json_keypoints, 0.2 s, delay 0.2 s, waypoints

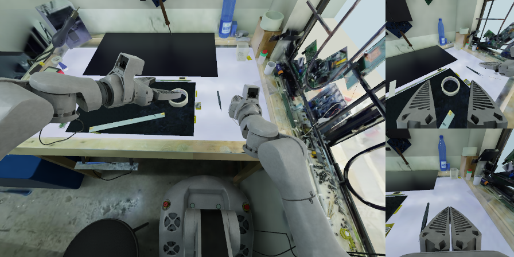R 693 -102 24, 85 -5 -53, -6 -100 0, 0. L 648 194 126, 67 -46 -59, -57 -82 0, 119. Camera 233 75 551, 49 2 -87, 4 -100 -1
{"right": {"points": [591.4, -96.1, 88.1, 693.4, -91.6, 24.2, 692.3, -111.6, 24.1]}, "left": {"points": [568.0, 249.3, 196.4, 608.5, 136.8, 126.3, 687.4, 250.7, 126.0]}}

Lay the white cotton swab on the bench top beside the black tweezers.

{"right": {"points": [590.6, -95.9, 84.2, 692.9, -82.6, 20.3, 691.1, -118.6, 20.1]}, "left": {"points": [568.7, 250.0, 196.6, 608.1, 136.5, 126.9, 688.0, 251.1, 125.5]}}
